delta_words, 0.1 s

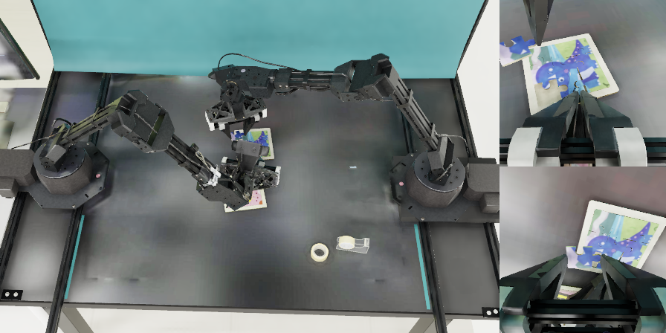R -28 1196 913, -1 100 0, 95 1 31, 35. L 23 1238 858, 22 42 88, 97 -3 -23, 0. Camera 1254, 0 83 56, 100 0 0

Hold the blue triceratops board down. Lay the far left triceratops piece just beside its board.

R left 11 down 20 away 85 cw 13 tipright 2 close 35 L left 7 down 12 near 2 tipnear 1 tipleft 2
